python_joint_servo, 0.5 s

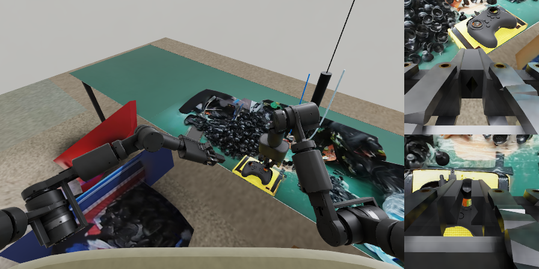R joints -55 99 82 -81 -19 102 41, 613 -279 69, 29 -22 -93, -59 -81 1, 10. L joints -131 -96 148 -63 -53 46 30, 611 -71 98, 21 -75 -63, -96 -27 0, 0. Torso joints 150. Base. Camera 117 1 723, 71 0 -70, 0 -100 0
right.servo_j([-0.961, 1.731, 1.432, -1.420, -0.330, 1.784, 0.718])
right.gripper.move(0.010)
left.servo_j([-2.281, -1.684, 2.575, -1.108, -0.929, 0.800, 0.531])
left.gripper.move(0.000)
torso.move(0.150)
base.move(0.000, 0.000, 0.000)

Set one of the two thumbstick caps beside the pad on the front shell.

right.servo_j([-0.983, 1.735, 1.346, -1.406, -0.302, 1.777, 0.808])
right.gripper.move(0.002)
